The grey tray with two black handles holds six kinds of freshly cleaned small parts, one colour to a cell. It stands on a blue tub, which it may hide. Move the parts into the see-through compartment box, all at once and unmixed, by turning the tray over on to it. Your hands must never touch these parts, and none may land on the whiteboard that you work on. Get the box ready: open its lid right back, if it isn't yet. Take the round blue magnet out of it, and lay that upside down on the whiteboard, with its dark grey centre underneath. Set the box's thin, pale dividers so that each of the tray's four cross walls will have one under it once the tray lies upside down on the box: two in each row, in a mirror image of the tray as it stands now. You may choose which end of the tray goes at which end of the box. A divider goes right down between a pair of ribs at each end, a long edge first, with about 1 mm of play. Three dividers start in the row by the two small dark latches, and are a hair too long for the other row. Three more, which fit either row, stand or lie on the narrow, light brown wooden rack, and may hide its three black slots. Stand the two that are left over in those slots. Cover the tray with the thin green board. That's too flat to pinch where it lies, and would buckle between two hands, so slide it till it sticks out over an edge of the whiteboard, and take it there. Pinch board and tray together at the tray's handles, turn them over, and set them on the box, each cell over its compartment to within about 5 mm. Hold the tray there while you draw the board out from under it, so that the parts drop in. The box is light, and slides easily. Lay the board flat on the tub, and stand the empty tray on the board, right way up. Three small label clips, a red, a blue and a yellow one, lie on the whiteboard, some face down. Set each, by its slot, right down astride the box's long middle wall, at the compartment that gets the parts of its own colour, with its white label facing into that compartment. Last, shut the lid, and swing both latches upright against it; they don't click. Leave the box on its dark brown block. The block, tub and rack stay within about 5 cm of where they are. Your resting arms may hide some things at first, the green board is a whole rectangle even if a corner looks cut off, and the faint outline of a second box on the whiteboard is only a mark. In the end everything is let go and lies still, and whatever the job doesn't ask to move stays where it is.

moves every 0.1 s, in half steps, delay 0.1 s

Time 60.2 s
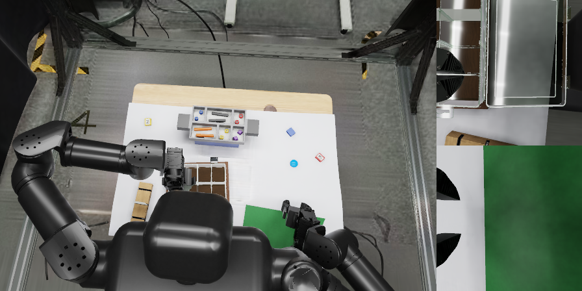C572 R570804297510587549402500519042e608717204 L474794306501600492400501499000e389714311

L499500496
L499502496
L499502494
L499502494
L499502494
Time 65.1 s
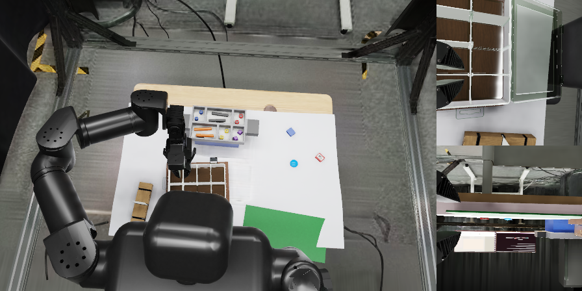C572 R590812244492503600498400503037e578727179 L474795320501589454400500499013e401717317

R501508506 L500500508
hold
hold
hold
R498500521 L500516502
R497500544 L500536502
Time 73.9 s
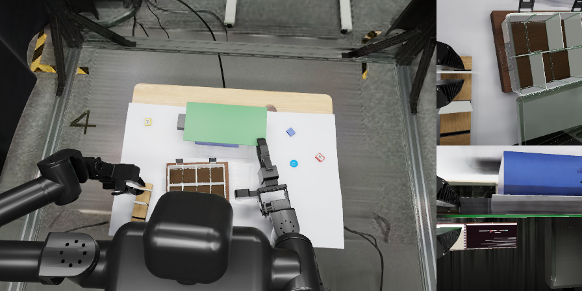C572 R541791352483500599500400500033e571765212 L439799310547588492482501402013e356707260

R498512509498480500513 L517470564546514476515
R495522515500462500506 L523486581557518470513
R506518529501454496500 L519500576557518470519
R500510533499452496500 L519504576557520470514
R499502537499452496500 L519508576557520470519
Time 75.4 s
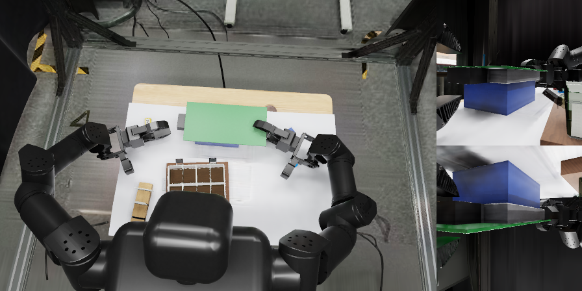C572 R536794366411500545500400499051e590750277 L464795365596500529500600500054e384734299

L531498512
L512500508
L505498503
hold
hold
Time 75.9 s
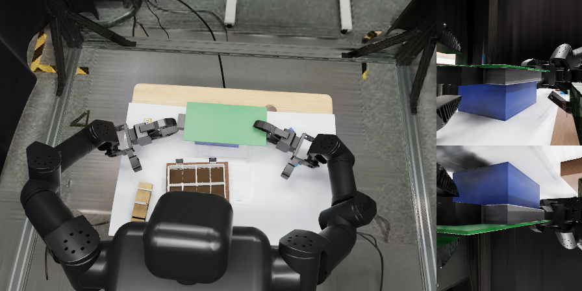C572 R536794366411500545500400499051e590750278 L469796367596500529500600500054e387735301

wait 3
L515500505
L528500509
L533498510
L524498507
L511500506
L511500504
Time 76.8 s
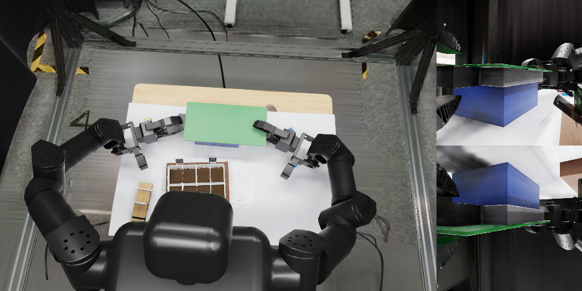C572 R535794366411500545500400500051e589750278 L475795369596500529500600500054e390736302

L513500505
R500502500 L515500505
L513500505
L513500505
L511500504
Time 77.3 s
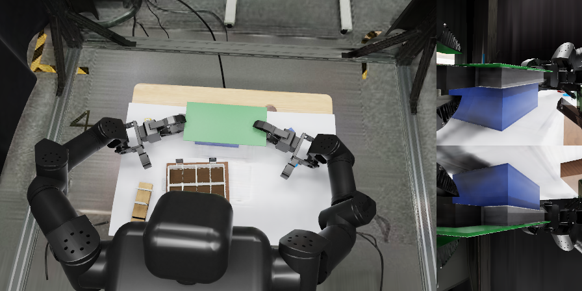C572 R536795366411500545499400500051e589750278 L478795370596500529500600500054e391736303

R500500500500500500461 L507500503502500500460
R500500500500500500461 L502500502502500500460
R500500500500500500469 L500500500500500500466
R500500500500500500485 L500500502500500500484
R500500500500500500484 L500498502500500500484
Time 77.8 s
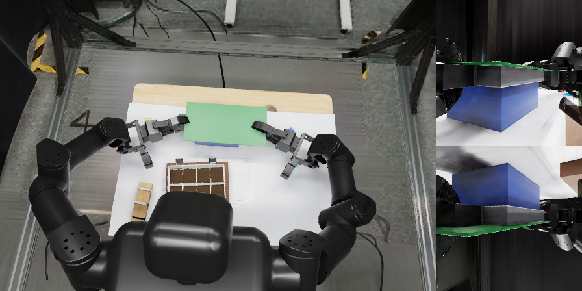C572 R535795366411500545500400500029e590750278 L479795370596500529500600500029e391736303

R500500500500500500484 L500498502500500500484
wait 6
R500482500 L500482500
R500466500 L500464500
R496446493488500502490 L498442492488500500490
R495434485474500503490 L497432484474500501490
R491442475462498504490 L492438473462500502490
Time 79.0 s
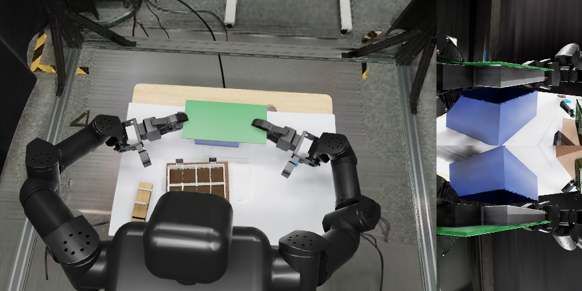C572 R535788365411504545500400508029e593749274 L478788369595504530499600492029e386732301

R490456471452498504490 L489452466453500501490
R487470466448496504490 L488464462449500502490
R487476464444496505490 L488470462447500503490
R484480462444496503490 L486474460447498503490
R482482461445496503490 L486476460447498503490
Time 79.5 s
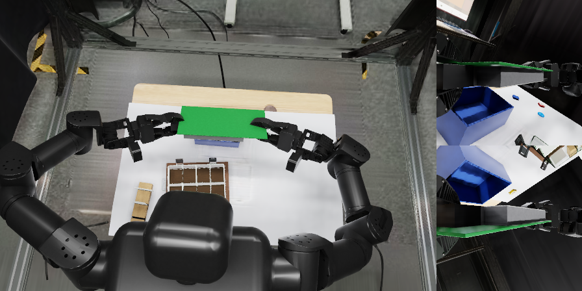C572 R532778360410517540503411546029e599748266 L475779363595518527497588453029e376724296

R482484461447498503490 L486480460447500503490
R484484462447498503490 L486480462449500502490e472484465
R484484462447496503490 L486482462449498502490e472486463
R485486464447496503490 L488484462449498502490
R485488466449498502490 L487486464449498502490
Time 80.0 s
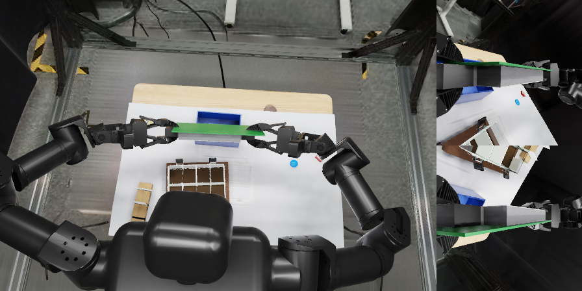C572 R528774350408532523504450586029e609737259 L471774352593533514495550414029e368718287

R485488466449498502490 L487486464447498503490
R485492466447496503490 L487490464447498501490
R485492466447496501490 L489490464449498500490
R485494466449498500490 L487494464449498502490
R485496466449498500490 L487496464449498502490
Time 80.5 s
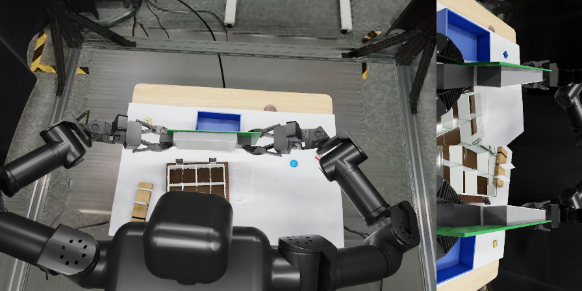C572 R524772341407537504503497600029e611732260 L467772342593538498497503400029e364713282

R487502466447498501490 L489500464449498500490
R485504468447498503490 L487502466449498500490
R485506468447498503490 L487504466447498501490
R485506468447498501490 L487506466447498501490
R486510470449498500490 L487510468449498500490e503512504
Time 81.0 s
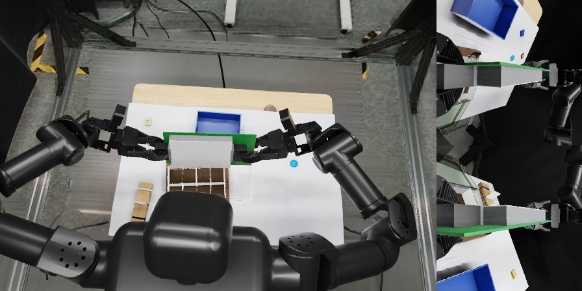C572 R521773332407533484501545589029e610732265 L464773332593533482499455411029e364712282

R486512470449498500490 L487512468449498500490e505514505
R485516468447498499490 L489516466447498501490
R486516470447498499490 L487516466447498501490
R486520470447498501490 L487520466447498501490
R485522468445498501490 L487522466447498499490
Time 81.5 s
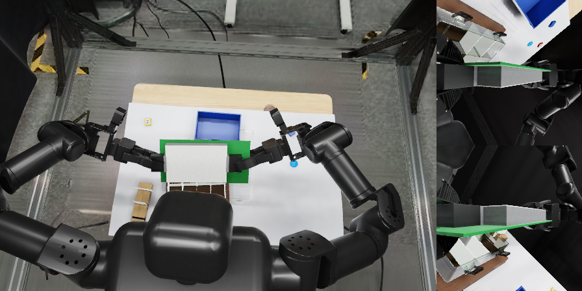C572 R517777324407522469500582558029e604736272 L460777324593522470501418443029e365714284

R485526468445498499490 L489526466447498499490
R485526468445498499490 L489528466447498499490
R486532470447498499490 L489532466447498499490
R486538470449498498490 L489538467449498498490
R492542479467500499490 L493542477467498499490e521540512
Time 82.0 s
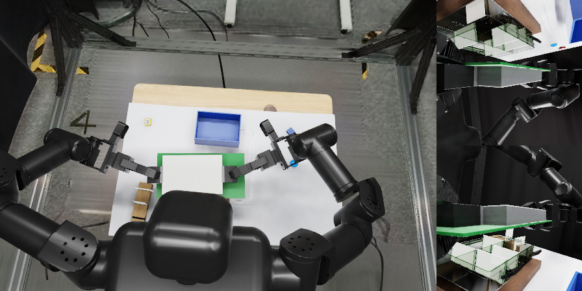C572 R514784316408504461499599512029e596742278 L456784315594505465501401488029e370719289

R496546491484500499490 L498544488484500499490e520538506
R497538496492500500490 L501538496494500499490
R499532496 L502530498
R500516498 L502514500
R500506498 L502504498
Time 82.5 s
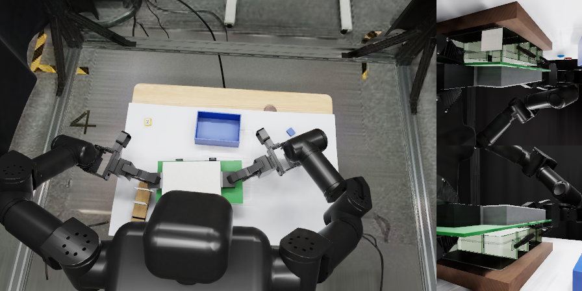C572 R513793314408500460500600500029e591746281 L456793313594501465501400500029e374726292

hold
hold
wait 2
L502498500500500500514
L502498500500500500509
L502498500500500500507
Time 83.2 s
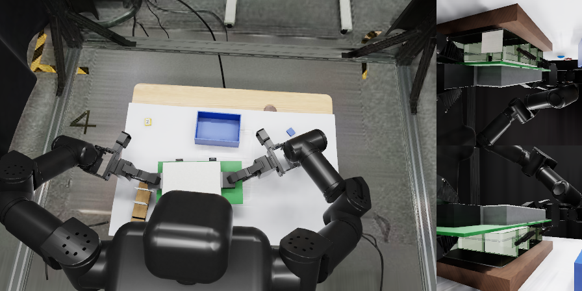C572 R513793314408500460500600500029e591746281 L456793312594501465500400500033e374727292

hold
hold
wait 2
L491500504
L483500506
L479502508
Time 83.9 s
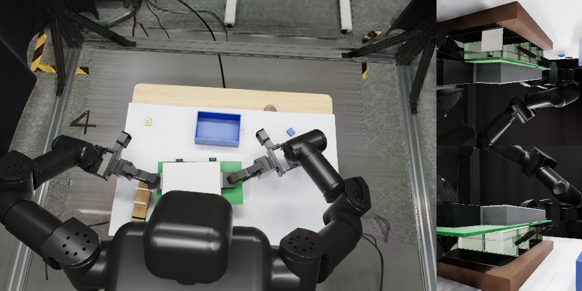C572 R513793314408500460500600500029e591746281 L455793313594500465500400499037e374727292

L485502505
L486502503
L484500503
L482502504
L482502504
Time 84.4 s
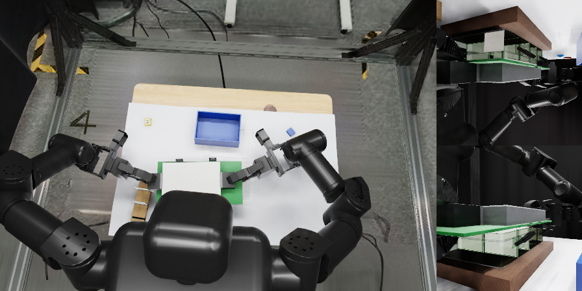C572 R513793314408500460500600500029e591746281 L452792314594500465500400499037e374726292

L486502503498500500472
L492502502498500500472
L498502500500500500479
L500500500500500500484
L498500500500500500484
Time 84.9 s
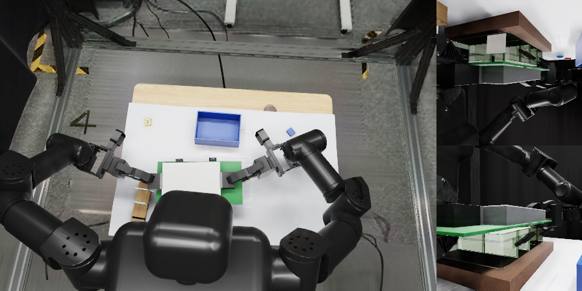C572 R512793314408500460500600500029e591746281 L450793314594500465500400500026e374726292

L498500500500500500484
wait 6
R508502500 L507500496
R516502501500498500490 L517502494
R520502500 L521502494500498500490
R520504500 L519502494
R512506500 L511506496
R506508501e502490510 L506508499
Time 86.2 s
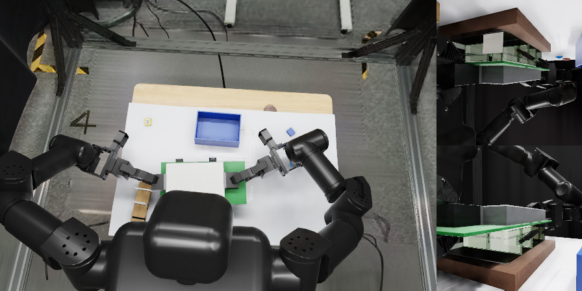C572 R516794314409500459500600500029e591745281 L454793314594501466501400499026e374726291

R502504502500500500518e502490510 L502504500
R502500500500498500518
R502498500500500500515
R498496500500500502507
R498496500
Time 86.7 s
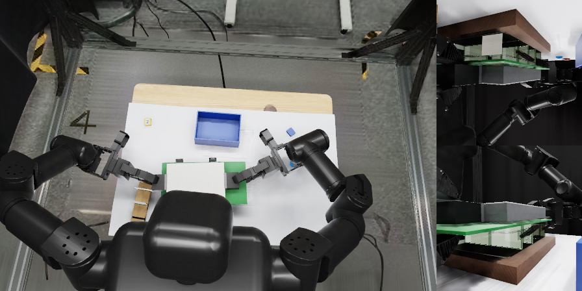C572 R517795314409501459501600500044e592744282 L454794314594500466500400499026e374727292

R496496499
R496496499
R496496499
R512496500500502502500
R529498500500506502500
R533498501498530500500
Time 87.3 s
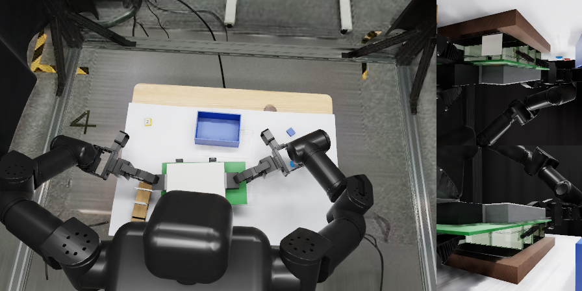C572 R519795314408501460500600501046e593744279 L454794314594501466500400499026e374727292

R527494503498552502500
R526500497498558502496
R516504497500558502500
R503512495500558502485
R496518493498558502487
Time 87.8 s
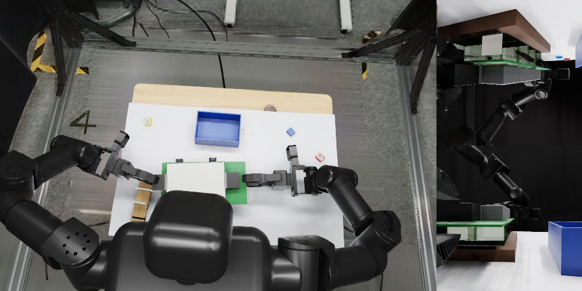C572 R524796316400500507500600501042e606743257 L454794314594501466500400499026e374727292

R493512487496532503460
R495502485498506500466
R499492504502500500477
R498494502500500502495
R500498500
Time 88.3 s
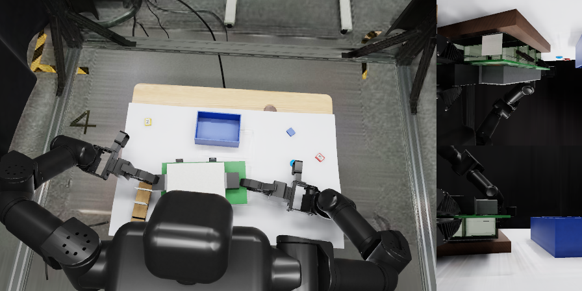C572 R524798315403500526500600500003e609740245 L454794314594500466500400499026e374727292

hold
hold
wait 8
R498496500
R498494500 L500498500
R502494520
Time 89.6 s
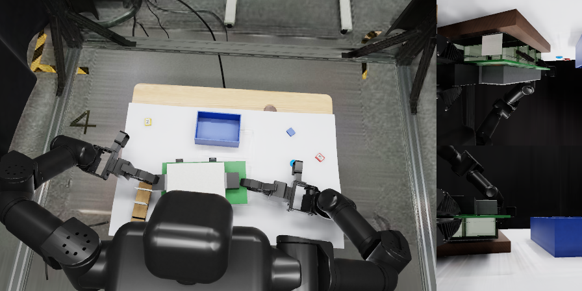C572 R524798315403500526500600500003e609741246 L454794314594500466500400499026e374727292

R504496542
R507496556
R507498554
R506498552
R506498552
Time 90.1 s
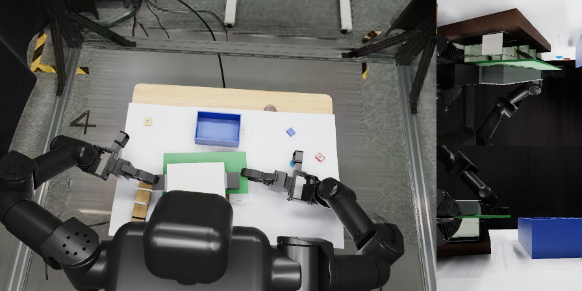C572 R525797325403500526500600499003e606744251 L454794313594500466500400500026e374727292

R507496554
R505496556
R506496560
R508498562
R509496564
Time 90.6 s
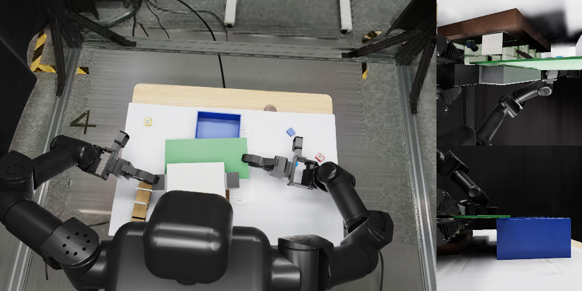C572 R526797338403500526500600499003e601747262 L454793314594500466500400499026e374727292

R509496564
R510494561
R514492560502504500498
R535490562502508500498
R552492565500512500498
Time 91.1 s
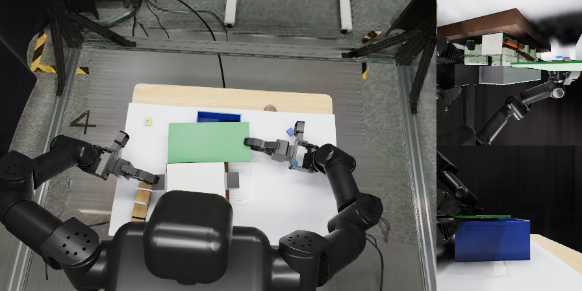C572 R529797353404500527500600500003e594748275 L454793314594500466500400499026e374727292

R558498566500514498498
R555500562500514500498
R534508538500508500498 L500480500
R514516518 L500458500
R501512506500500500524 L505442515522500500490
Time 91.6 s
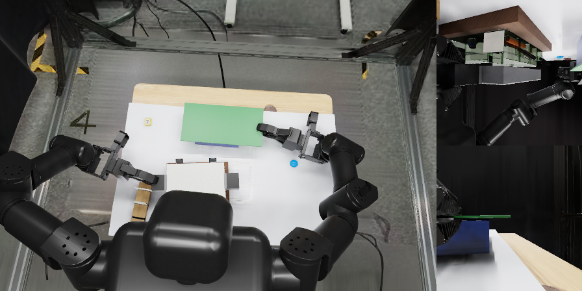C572 R540797365406500535500600500003e588744285 L454791313594501466501400500026e373725291

R501504504500502500524 L510438529543500499490
R529500490500502498520 L512442538555502499490
R555496479500500498508 L514454540561504498490
R564492475493500487500 L514462540561504498490
R554488477485500478500 L512466538561502500490
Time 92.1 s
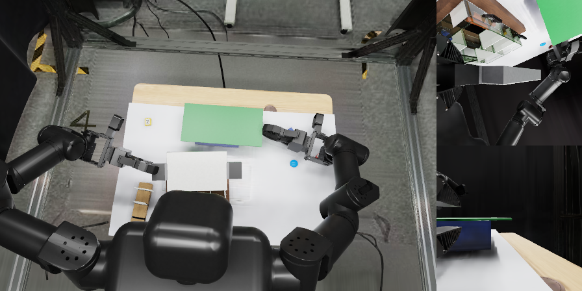C572 R547797363407501536501600499025e589743286 L456780321593516468501409458026e366717285

R534484485491500487500 L509478523535500499490
R509494496e505504487 L505488505508500498490
R497504496e495510495
R500496502
hold
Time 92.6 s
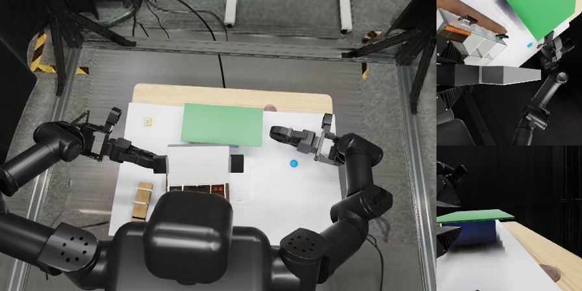C572 R552796361407510535508599494025e595741281 L457776325593522472501420441026e364715282

hold
hold
hold
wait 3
R514486491485500475506 L503492516526502499490
R527470482467500450506 L508482531553502499490
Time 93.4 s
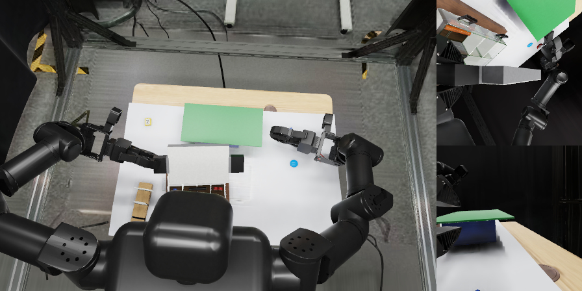C572 R552796361407514535511599491026e596740281 L458776325593523472501422438026e364715282

R540452476463494436511e555446470 L510476537561502498490
R539448470455488430509e547428490 L510478537561502498490
R544474477449486419514e532424518 L510486537559502500490
R550498484443488412511e516424538 L509490535559502500490
R553524491437504409508e515436525 L510492537559502498490
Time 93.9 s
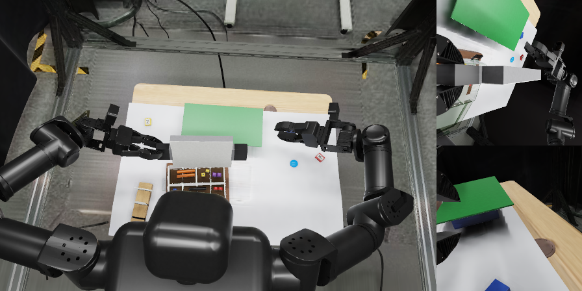C572 R557792360419552527545584470040e603733277 L460772335593535486499466406026e362713278

R556542497432520408500e513450516 L510494537558502496490
R553552489427534413500e505468515 L508500537559502498490
R543554481424542419500e491486524 L508504537559502498490
R526546478434542434500 L508508539559502498490
R507534486451534451500 L508512539559502498490
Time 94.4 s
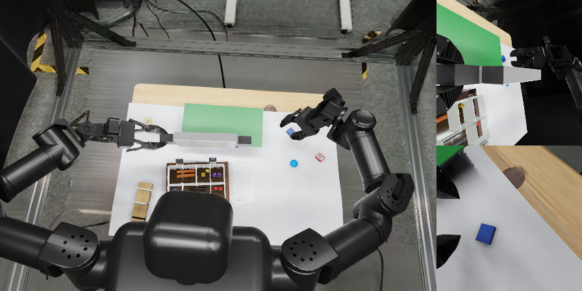C572 R568800363461592510568535436046e604726281 L463771344593536502496517401026e363715279

R496518501476518474500 L508514539558502496490e517538515
R503510505487510486500 L506516542558500496490e520542516
R507506503494506493500 L504522542556500497490
L504522542558500496490
L507524544558500496490
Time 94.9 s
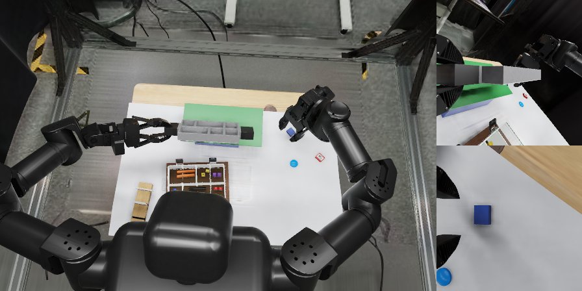C572 R569805361485598490560501420046e598727288 L466774355595526519495571430026e369725285

L507528544558502496490
L505530546558500494490
L505530546558500494490
L507536544556500497490
L507540545556500495490
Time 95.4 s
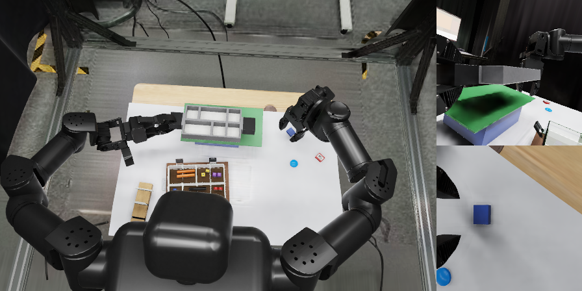C572 R569805361486598490560501420046e598727288 L469782365596508527498597478026e379734293

L502542530536500497490
L500544518514498499490
L496532509
L498524502
L496512501
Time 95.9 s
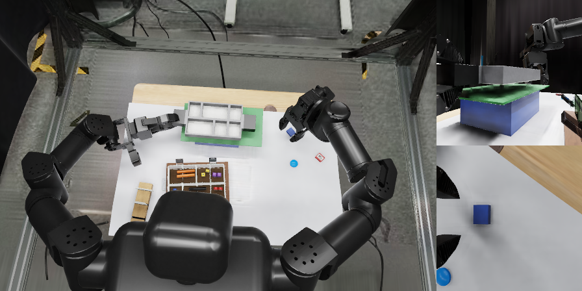C572 R569805361486598490560501420046e598727288 L470791370596500527500600500026e388740298

L496504501
L496502501
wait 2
L496502503
L496502503
hold
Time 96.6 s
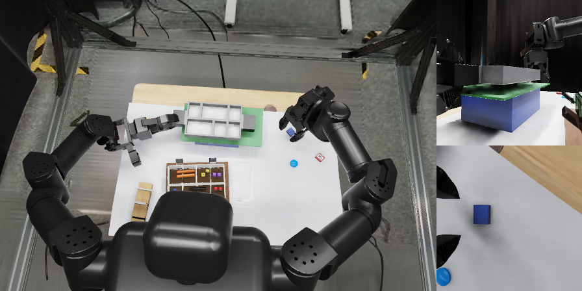C572 R569805361486598490560501420046e598727288 L470792370596500528500600500026e388740298

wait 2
R508506511516502478500
R518510521530504457500
R504522509524498467500
R494534501513496483500
R502538498505500493500
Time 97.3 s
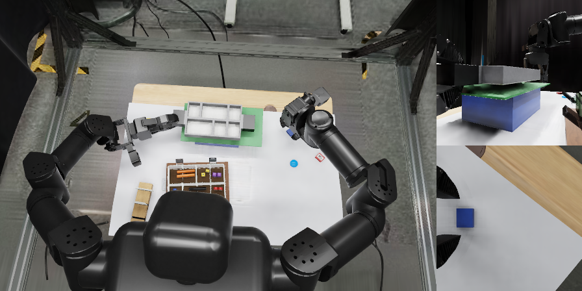C572 R572808365508599507558501419046e600728285 L470792371596500528500600500026e388740298

R495534497
R498520498498500500469
R500508498498500500469e497494507
R498502498498500500476
R501504496498500498489
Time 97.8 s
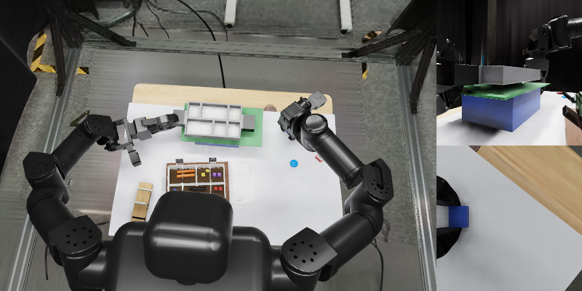C572 R572813366509599508558501419027e600729286 L470792371596500528500600500026e388740298

R501504496500500500489
R501504496500500500489
R499504496 L500510498
R499504496 L499518496
R499478496 L501520496
